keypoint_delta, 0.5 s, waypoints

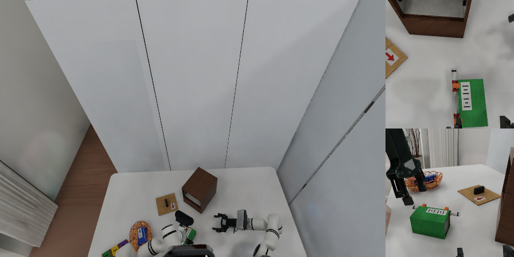R 96 1191 385, -86 48 20, 21 -3 98, 60. L -75 1163 295, 12 97 21, 87 0 -49, 59. Camera 1271, -2 72 69, 100 3 0

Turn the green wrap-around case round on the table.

L511542524505501499497501503
